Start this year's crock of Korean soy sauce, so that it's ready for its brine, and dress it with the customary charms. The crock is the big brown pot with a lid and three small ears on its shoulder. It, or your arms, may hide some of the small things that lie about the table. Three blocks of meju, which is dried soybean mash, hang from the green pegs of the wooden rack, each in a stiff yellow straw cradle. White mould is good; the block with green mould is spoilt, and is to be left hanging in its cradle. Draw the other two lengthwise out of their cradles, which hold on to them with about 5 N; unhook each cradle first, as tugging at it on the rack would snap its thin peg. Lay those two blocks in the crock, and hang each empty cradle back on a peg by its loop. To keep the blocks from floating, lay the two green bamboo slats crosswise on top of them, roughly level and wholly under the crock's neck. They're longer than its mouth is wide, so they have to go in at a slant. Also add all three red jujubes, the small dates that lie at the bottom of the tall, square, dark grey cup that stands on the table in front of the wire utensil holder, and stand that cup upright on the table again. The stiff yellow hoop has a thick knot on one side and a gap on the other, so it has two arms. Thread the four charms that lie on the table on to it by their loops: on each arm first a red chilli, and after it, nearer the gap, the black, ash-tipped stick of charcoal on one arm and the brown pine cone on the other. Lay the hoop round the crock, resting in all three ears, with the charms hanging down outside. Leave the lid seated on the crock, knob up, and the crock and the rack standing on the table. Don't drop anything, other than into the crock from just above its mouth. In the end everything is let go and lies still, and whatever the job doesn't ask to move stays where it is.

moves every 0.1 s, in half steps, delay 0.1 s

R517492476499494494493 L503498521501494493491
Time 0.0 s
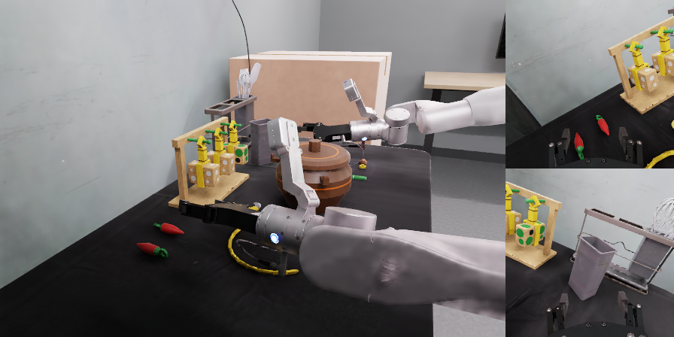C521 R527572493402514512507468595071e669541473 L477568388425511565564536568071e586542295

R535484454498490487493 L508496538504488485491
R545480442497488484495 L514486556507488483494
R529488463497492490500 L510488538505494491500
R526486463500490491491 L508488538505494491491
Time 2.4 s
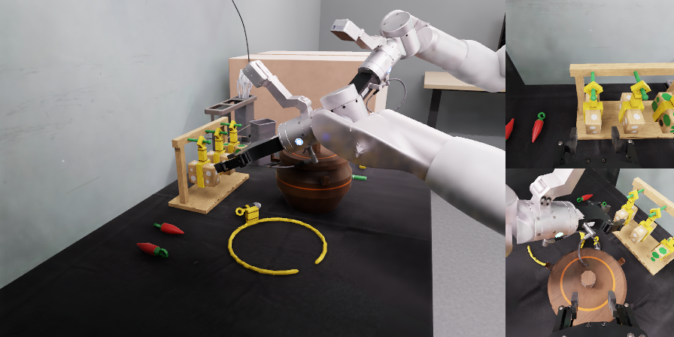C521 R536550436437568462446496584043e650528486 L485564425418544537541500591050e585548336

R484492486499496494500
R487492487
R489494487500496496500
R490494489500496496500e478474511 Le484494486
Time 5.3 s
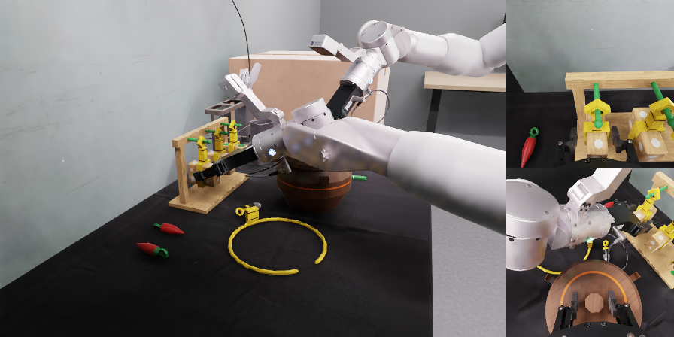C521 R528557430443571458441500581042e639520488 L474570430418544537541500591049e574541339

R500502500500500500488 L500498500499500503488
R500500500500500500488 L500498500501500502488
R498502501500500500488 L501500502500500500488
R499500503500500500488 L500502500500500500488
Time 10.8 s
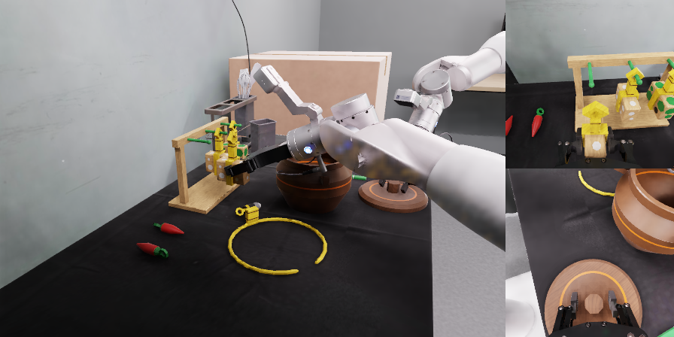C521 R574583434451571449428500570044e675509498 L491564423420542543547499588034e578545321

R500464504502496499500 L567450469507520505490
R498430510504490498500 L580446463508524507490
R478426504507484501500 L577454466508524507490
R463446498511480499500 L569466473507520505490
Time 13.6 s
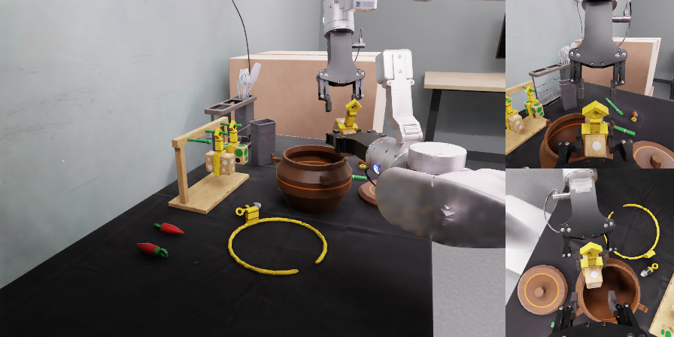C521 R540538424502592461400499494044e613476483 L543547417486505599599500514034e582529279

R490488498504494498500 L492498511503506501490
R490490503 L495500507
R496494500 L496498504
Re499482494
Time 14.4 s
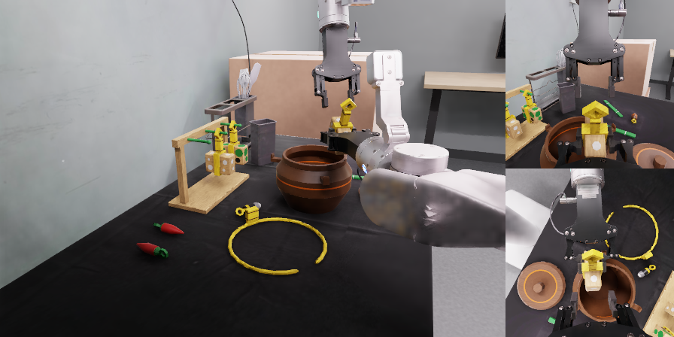C521 R539536424504593463400500490044e610469479 L542546418490503599599500510034e581530282

hold
hold
hold
hold
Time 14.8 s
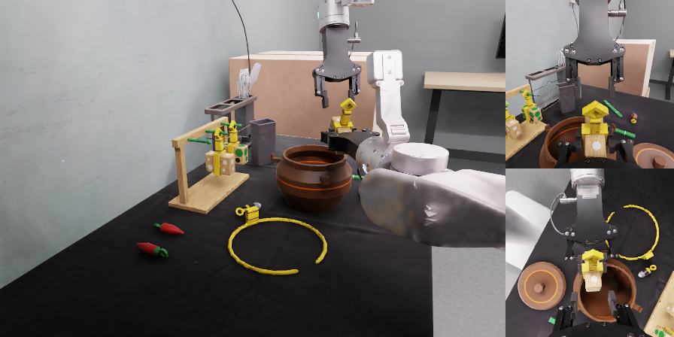C521 R539536424504593463400501490044e610469479 L542546418490503599599500510034e581530282

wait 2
R501512493
R501526488
R503532487
R502530490e494486487
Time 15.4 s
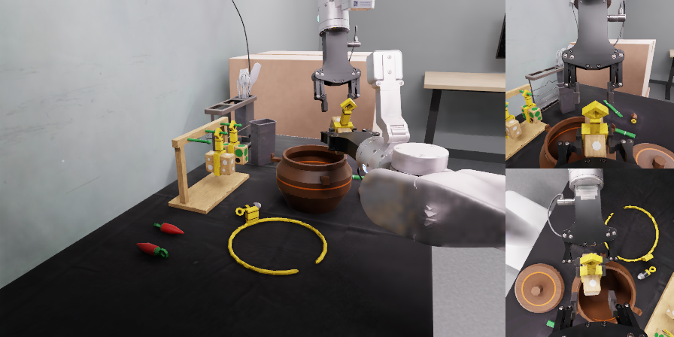C521 R538538423503593463400500490044e610469478 L542546418490503599599500510034e581530282

R503524492e494478487
R501512502
R502510499502498499500
R502512495
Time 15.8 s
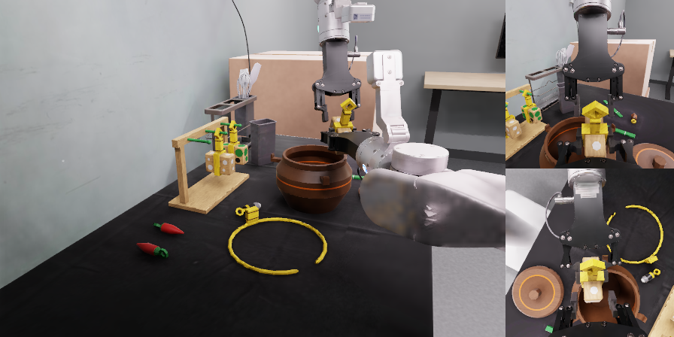C521 R538542421504593463400500490044e609467477 L542546418490503599599500510034e581530282

R502516495e496488491
R500516496e497486490
R500512500
R500506500500500500460
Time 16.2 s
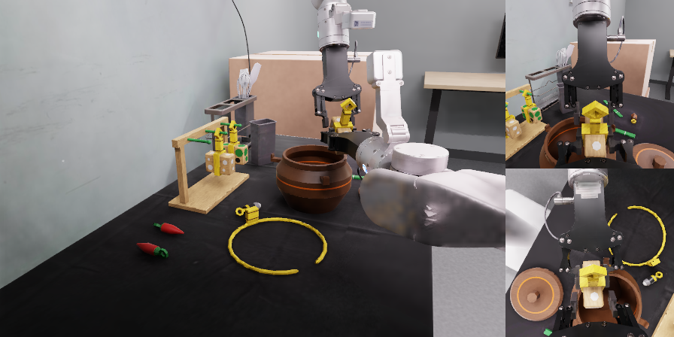C521 R539545420504593463401501490044e608466475 L542546418490503599599500510034e581530282

R502502499498500501460
R502502499500500500468
R502502499500500500474
R502502499500500500474
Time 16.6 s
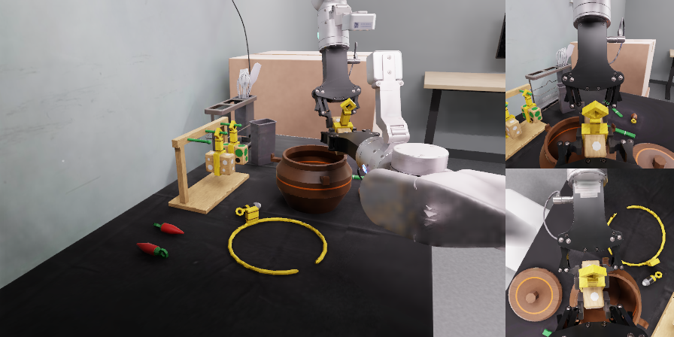C521 R538545420504593463401500490026e608466475 L542546418490503599599500510034e581530281

R502502499500500500474
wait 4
R500496509 L502504490
R499492516 L503508483
R496492524 L501510479
R495492525 L499510480
R495492522e502478495 L498508483
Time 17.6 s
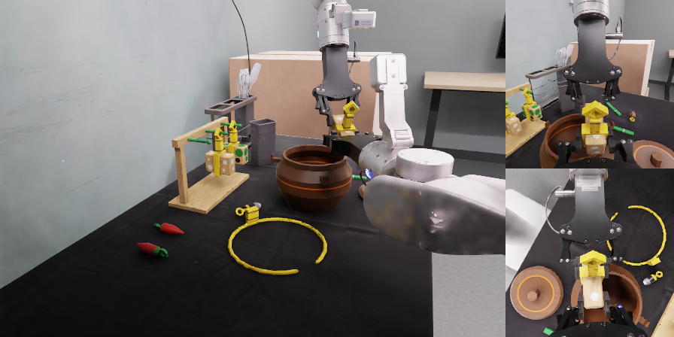C521 R539544422504593462401500489026e609465476 L542547416490503599599500510034e582529280

R495492522e502474490 L499508485
R494492523 L499510485
R495494521 L498510483
R496496511 L499506489
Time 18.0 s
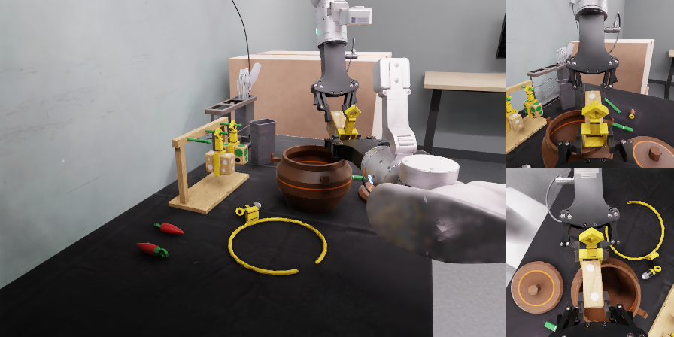C521 R538543425504593463401500490026e609462475 L543548413490503599599500510034e582528278

R496496506 L499506494
R497496504e498488492 L499504498
R497496504e498488492
R496496504
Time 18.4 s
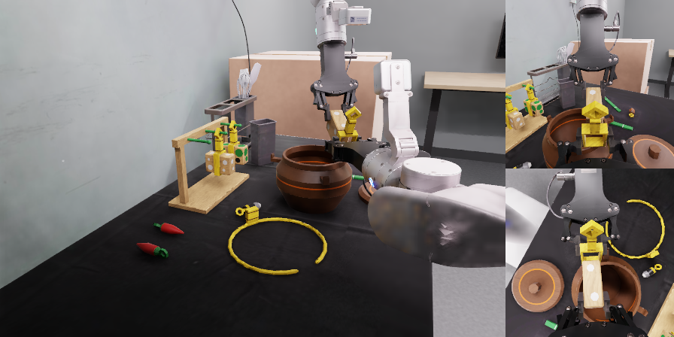C521 R538543426504593463401500490026e609462475 L543549412490503599599500510034e583527278

hold
hold
hold
hold
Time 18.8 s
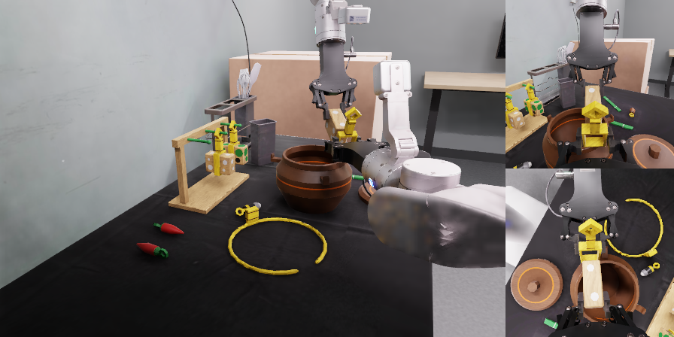C521 R538543426504593463401500490026e609461475 L542549412490503599599500510034e583527278

hold
hold
R492504506507512505490 L471500496493490499490
R482508513515524513490 L442502495486478494490
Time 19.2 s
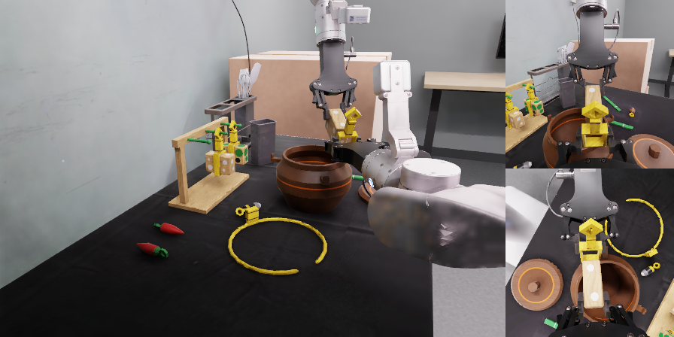C521 R537543427503593464400499491026e610460475 L541550412488504599599500512034e583527278

R483508520519528515490 L428490495483472493490
R484508521519528515490 L431482496484474495490
R486508521519530515490 L434476497484474495490
R486508521518530514490 L431476496484472495490
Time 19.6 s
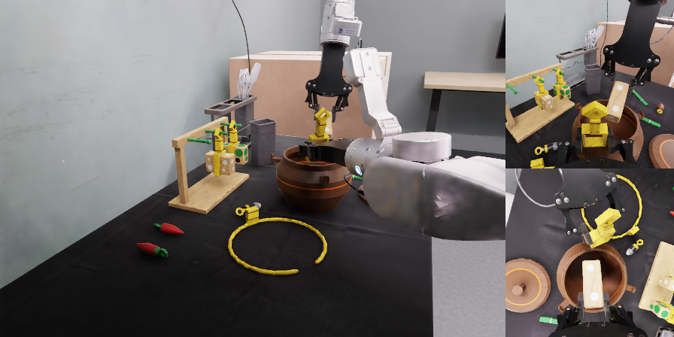C521 R533545430486596477401488511026e612457476 L527550411471518594595497531034e581526278

R488528512514522511490 L432486498486474494490
R488546504509514509490 L433500500486474494490
R495564494503506501490 L433516500486474494490
R497570490 L435522499486474494490
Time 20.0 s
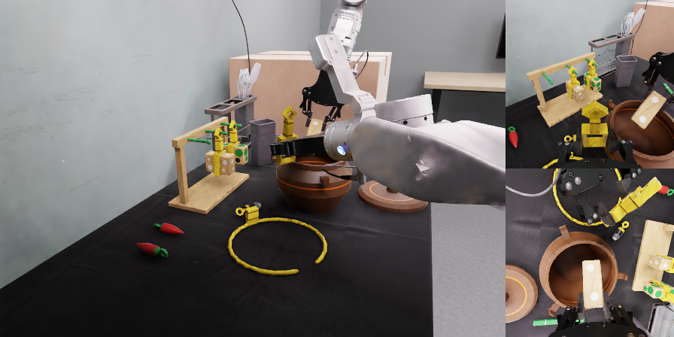C521 R530551433476596488405479524026e612458476 L513550409454532583587497549034e578528281

R497548495 L458516501491484495490
R499546494 L462520503491486495490
R493552495 L448534499488480495490
R499548494 L458526501491484495490
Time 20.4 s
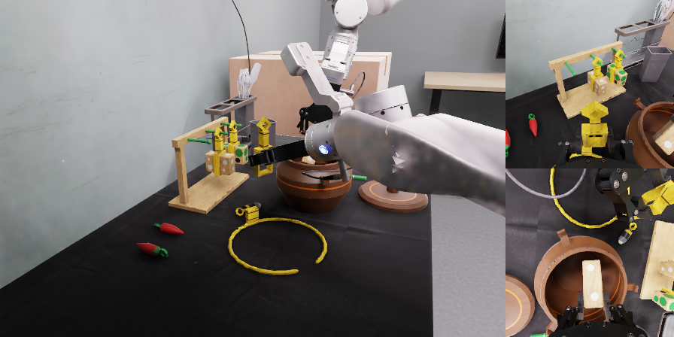C521 R528561431476596488405479524026e608464475 L503556408444540573579499561034e576531288

R498540496 L485510505496494497490
R494540496 L498498505
R498542496
R500536496
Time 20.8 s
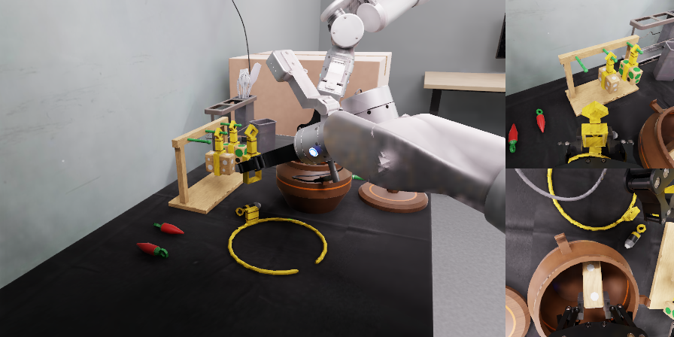C521 R528569430476596488405480524026e606469473 L499558408442544568576500565034e574533291

R498532496
R496532497
R499520498500500500514
R502508499500500500512
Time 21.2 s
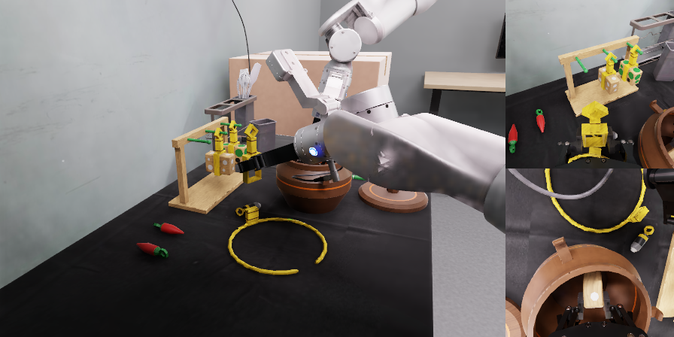C521 R527575430476596488405480524026e604473472 L499558408441543568576500565034e574533291

R501502502500500500510
hold
hold
hold
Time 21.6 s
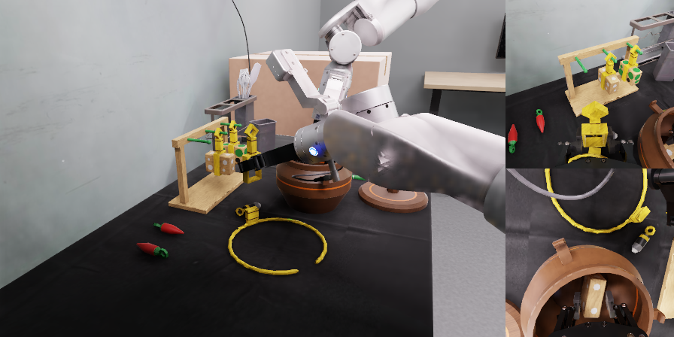C521 R527575429476596488405480524036e604473472 L499558408442543569576500565034e574533292

hold
R504470504 L480514519500486500490
R508440507 L463526538500472500490
R504438507e518472518 L472526543502476499490
R504438507e520476517 L470524544502476499490
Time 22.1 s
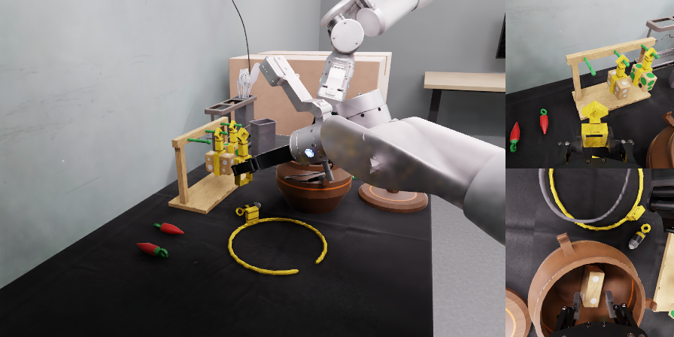C521 R528569430477597488405480524036e606469474 L495561412434543561568500574034e574538300

R508432507 L457528544500470500490
R503438505 L468524545502476499490
R512442510497494499500 L468524543502476499490
R523438515495488494500 L459528543500470500490
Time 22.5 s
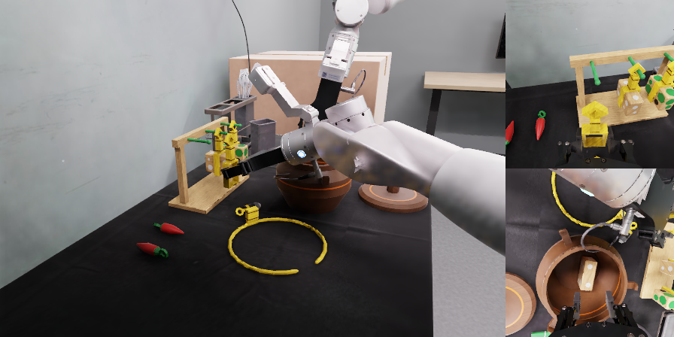C521 R530557432477597487405481523036e610463476 L487566420423543548553500585034e575542317

R517444521496492497500 L468524543500476500490
R524454526493486495506 L487512524500490500490
R542458531485476487506 L496504504
R523470529489486492505
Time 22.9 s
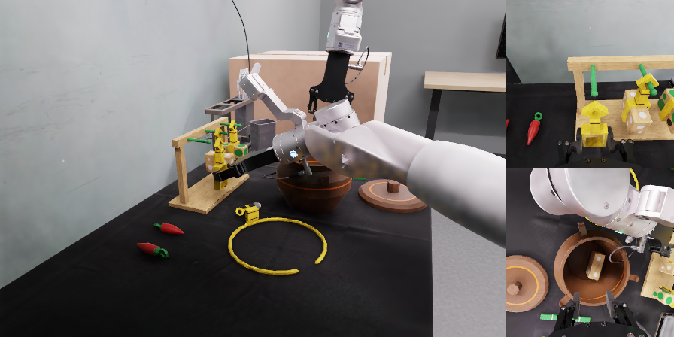C521 R536547435485597479402487513040e615458480 L483569426418543538542500591034e575543330

R520474526493488495500
R530472521491482491500
R528468529489484492500
R513482518494492496500
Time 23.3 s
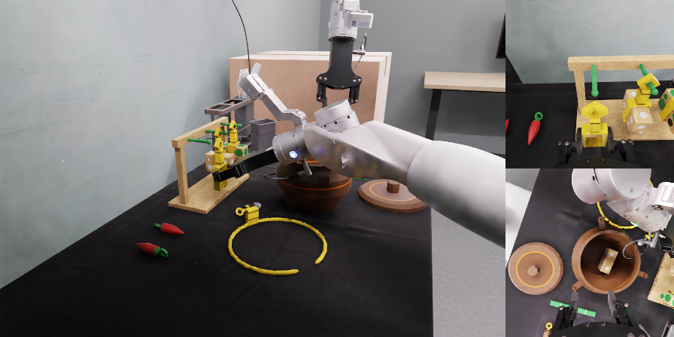C521 R542541439494595471400494502042e619457483 L483569426418543537541500591034e575543330

R511486513496494497500
R514484511496490496500
R512484514496492496500
R508486512496494497500e504484494
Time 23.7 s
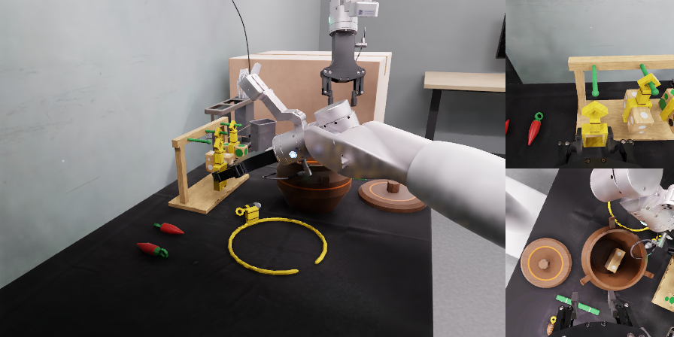C521 R545539442499594467400497496042e621457484 L482569426418543537541500591034e575543330

R508488507496494497500e502480490
R509490509496496497500
R510490506496496497500
R508490507496494497500
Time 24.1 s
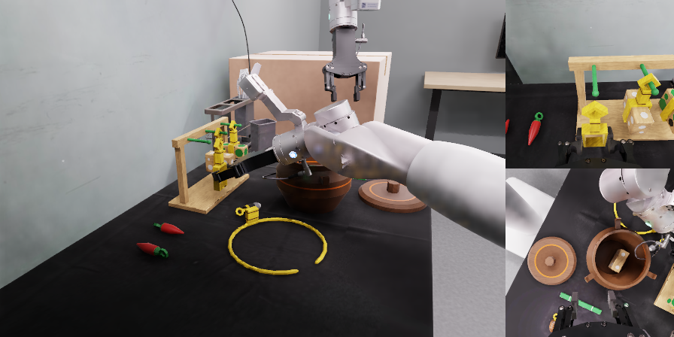C521 R547537444502593464400499492042e621455484 L482569426418543537541500591034e575543330

R504492504
R501496502e498486492
Re498486492
hold
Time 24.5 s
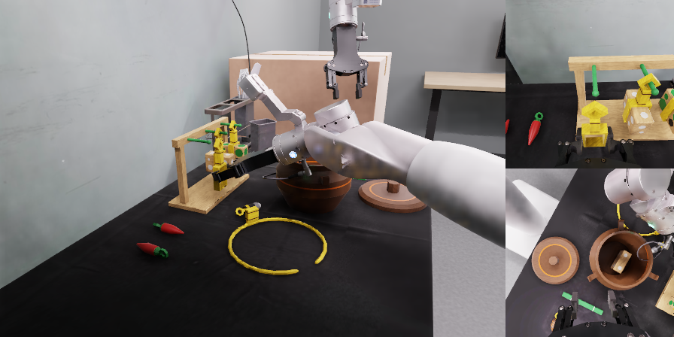C521 R548535445504593463401500490042e622454484 L482569426418543537541500591034e575543330

hold
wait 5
L495500503500500500507
L490498507
L487496511
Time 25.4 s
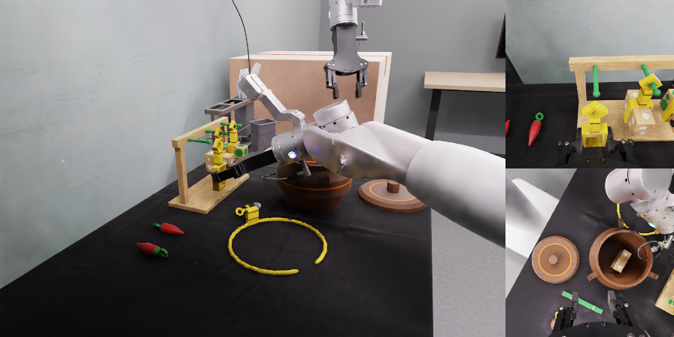C521 R548535445504593463401500490042e622453483 L482569426418543537541500591034e574543330

L487494511
L487496509
L488498508
L488500508
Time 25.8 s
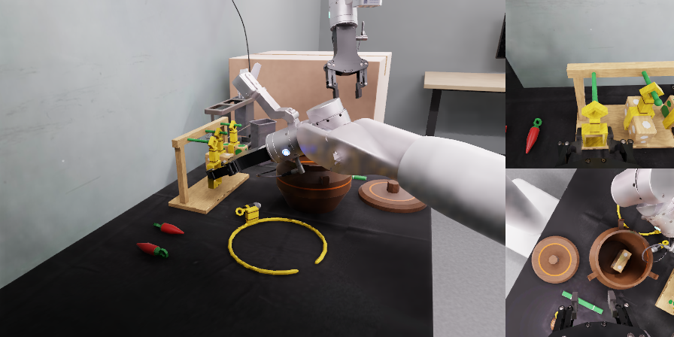C521 R548535445504593463401500490042e622453483 L479569427418543537541500591034e573542332

L488500508
L487500506
L487500506
L487500506
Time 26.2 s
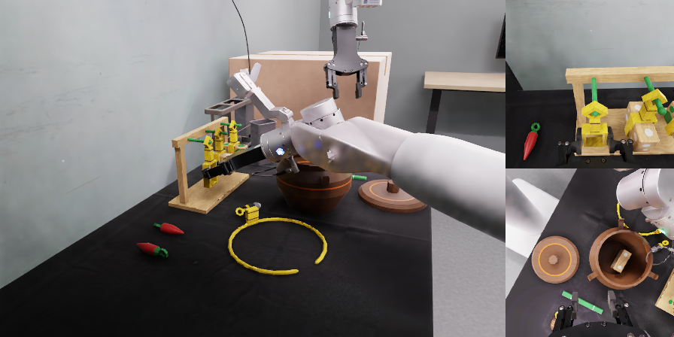C521 R548535445504593463401500490042e622453483 L477569429418543537541500591034e572541334

L487500506
L488500508
L488502508
L490502507
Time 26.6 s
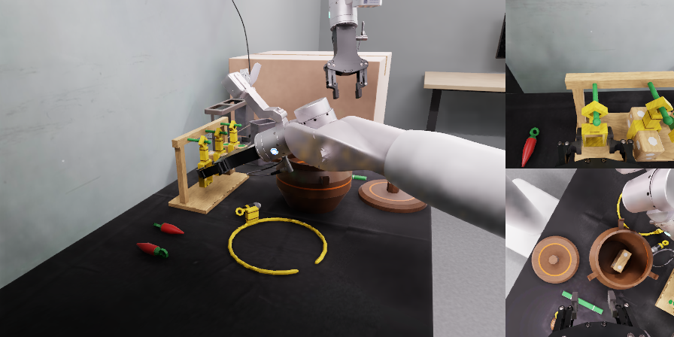C521 R548535445504593463401500490042e622453483 L474569430418543537541500591034e570539336

L496502504
hold
hold
hold
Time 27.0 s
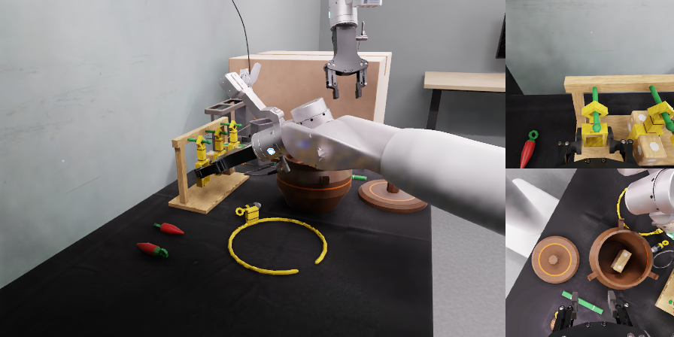C521 R548535445504593463401500490042e622453483 L473569430418543537541500591034e570539337

L503502501500500500516
L503500501500500500516
L502500499500500500512
L504500498
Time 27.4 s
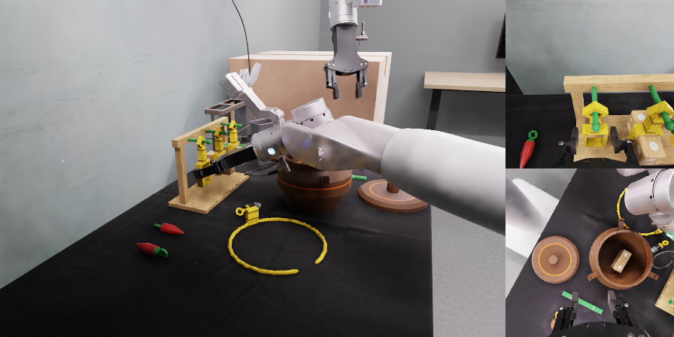C521 R548535445504593463401500490042e622453483 L473569430418543537541500591048e570539337

L528486489
L551474477
L559450502497500490500
L555434531494500483500
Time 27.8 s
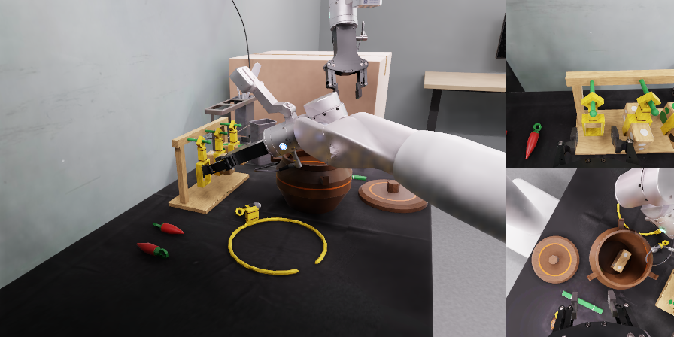C521 R548535445504593463401500490042e622453483 L480566428418545536541501591049e572541334

L538444550497502486500
L526480543499502489500
L516508528497500490500e489486523
L513508522496500493500e486486516
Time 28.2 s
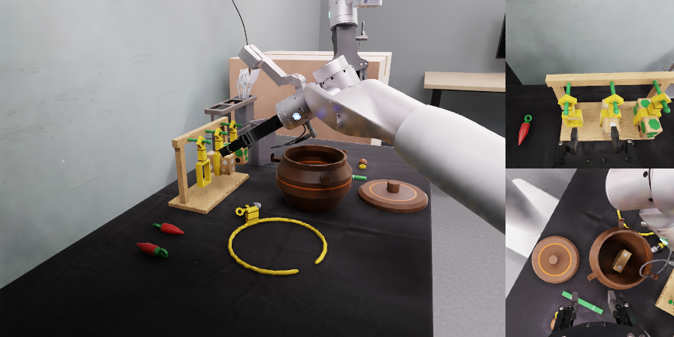C521 R548535445504593463401500490043e622453483 L487560436424554535542500591049e573540341

L507502519496500496500
L508502516
L509502513498500496500
L508504512498500496500
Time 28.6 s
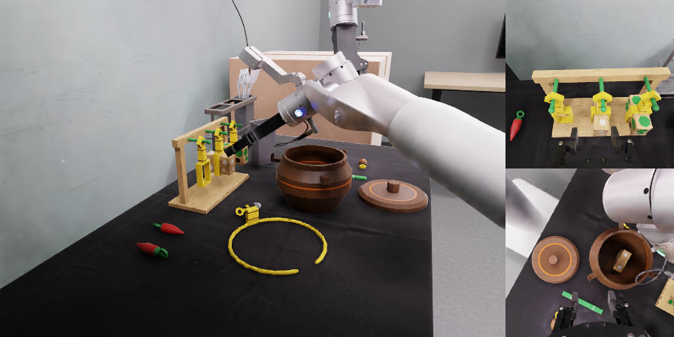C521 R548535445504593463401500490043e622453483 L489561439425557534542500591049e571538344

L507502514499500494500e485486505
L506502513e481484503
L497496504
hold
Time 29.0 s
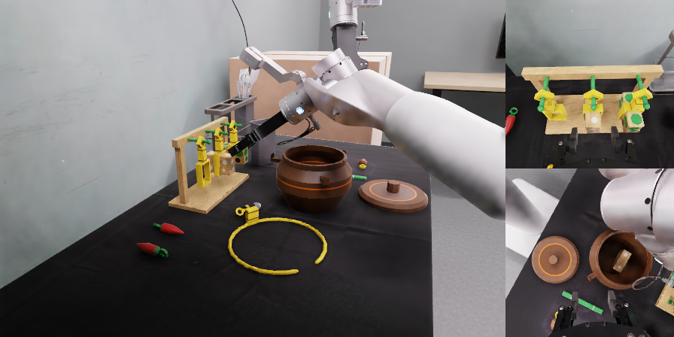C521 R548535445504593463401500490043e622453483 L491562442427560534542499591049e570536346

hold
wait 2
L490516503
L481530507
L478538509
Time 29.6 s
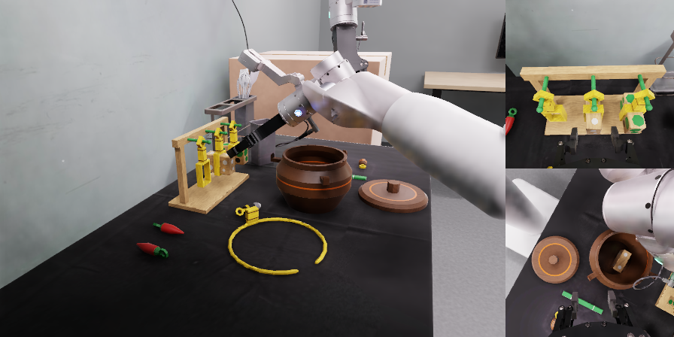C521 R548535445504593463401500490043e622453483 L490564442427560534542499591049e569535346

L480532510
L487522509e484484503
L487512509e480480505
L481502507
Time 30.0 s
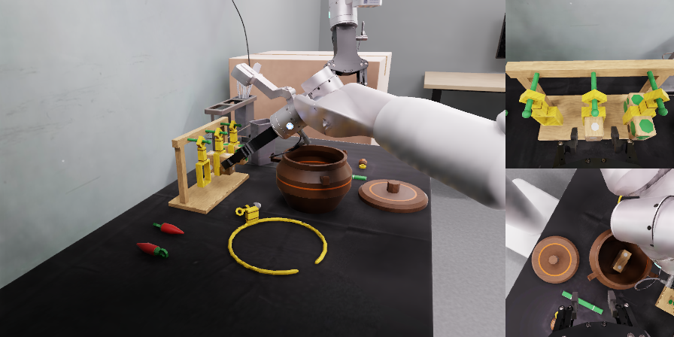C521 R548535445504593463401500490043e622453483 L486570444428560534541499591049e567533348

L480502505
L490502507
L492500506
L491498509
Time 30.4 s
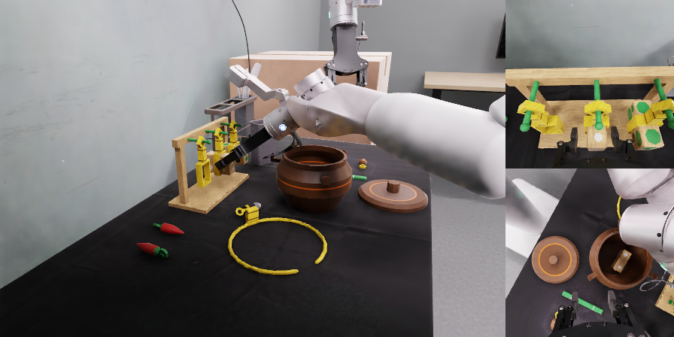C521 R548535445504593463401500490043e622453483 L483570444427560533541500591049e565530349

L487498509e486480507
L487498511e483480506
L490496503498502501494
L496498500498502501494
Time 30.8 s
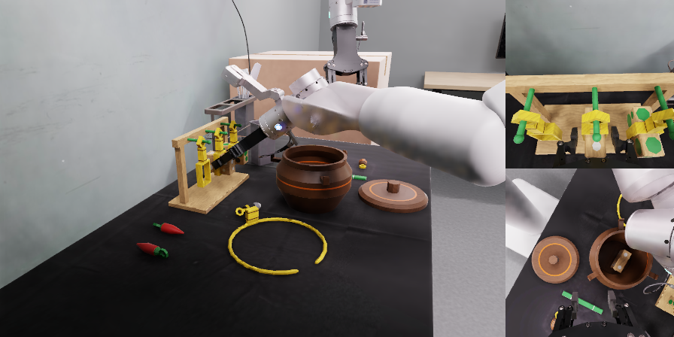C521 R548535445504593463401500490043e622453483 L481570446427560533541500591048e563528350

L500498500500502500488
L501498502500500500488
L501500502500500500488
L501500502500500500488
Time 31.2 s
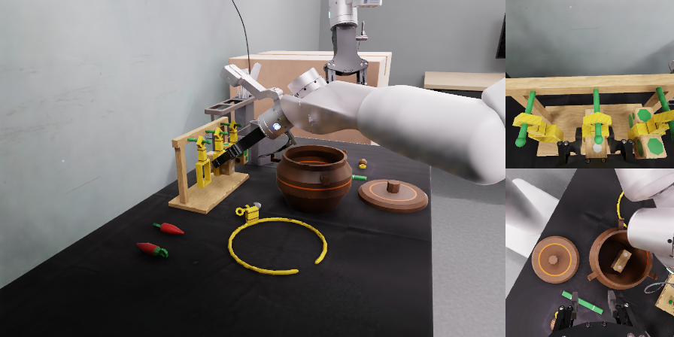C521 R548535445504593463401500490043e622453483 L481570446427560533542500591035e563527350

L501500502500500500488
L501500502500500500494
L501500502500500500494
L501500502500500500494
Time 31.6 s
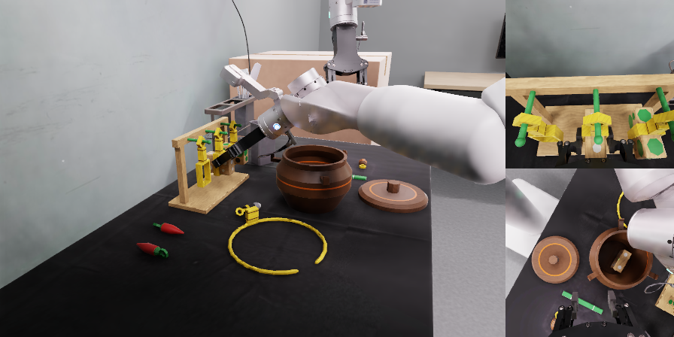C521 R548535445504593463401500490043e622453483 L481570446427560533542500591034e563527350

L501500502500500500504
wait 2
L500496500500500500507
L500494500
L504496498
L506498495
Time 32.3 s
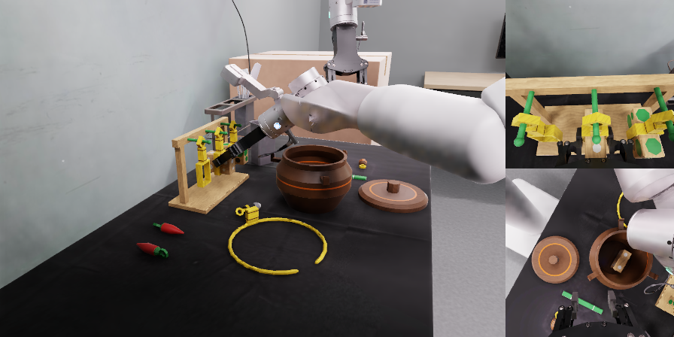C521 R548535445504593463401500490043e622453483 L481570446427560533542500591034e563527350

L509500491
L509502491
L509502491e491500482
L511502490e489498483
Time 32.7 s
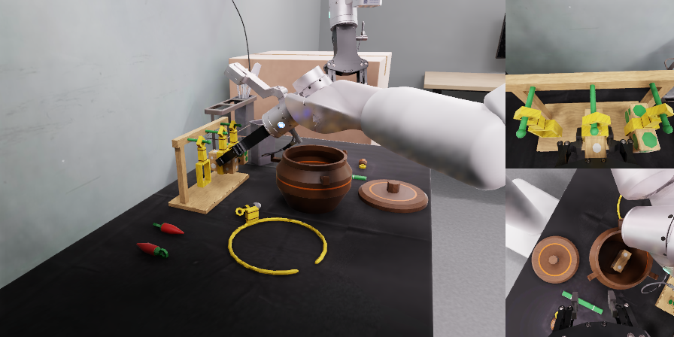C521 R548535445504593463401500490043e622453483 L483570446428560534542500591034e563528349

L508498489
L510500493
L510502493
L512502492
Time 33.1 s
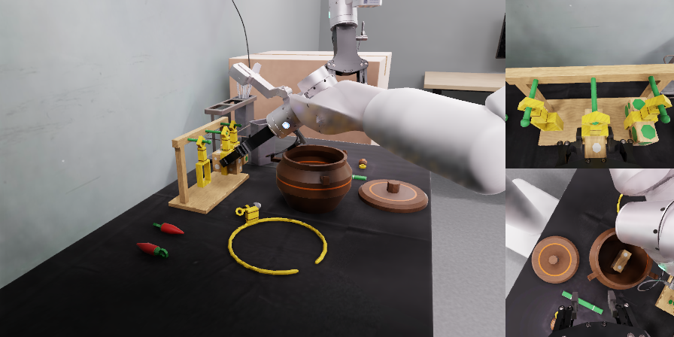C521 R548535445504593463401500490043e622453483 L485569444427560533542500591034e562529346

L512502492
L512502492
L513502489
L507502492
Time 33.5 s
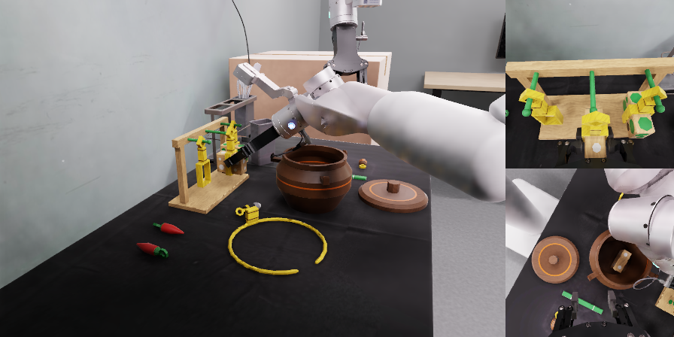C521 R548535445504593463401500490043e622453483 L488569444427560534542500591034e563530345

L502502495e491494491
L498502496e490492494
L494496496
L496498496
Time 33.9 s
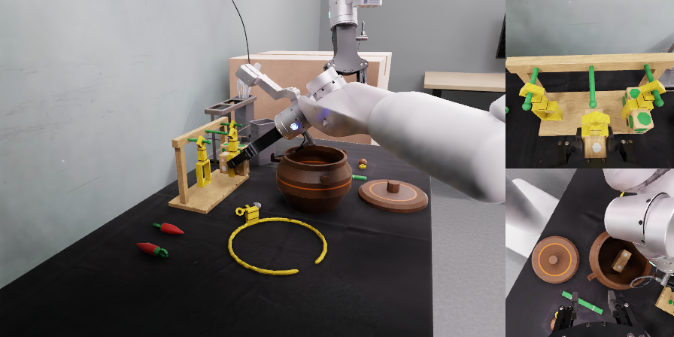C521 R548535445504593463401500490043e622453483 L489570443428560534542500591034e562530344

L496500496
L497500495
L499500498
hold
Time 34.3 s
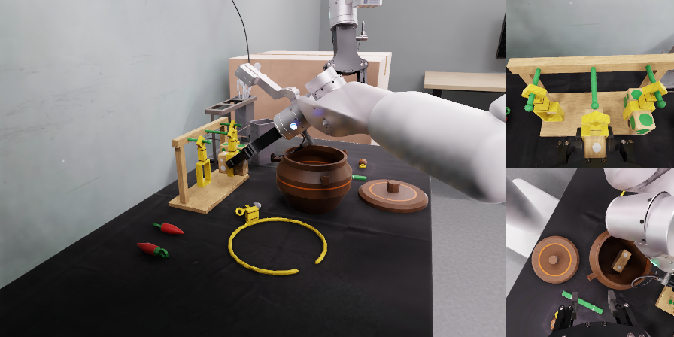C521 R548535445504593463401500490043e622453483 L488570442427560533542500591034e562530343

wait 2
L524486490503508501490
L546472480505514502490
L548456474506520504490
L539444479509526505490
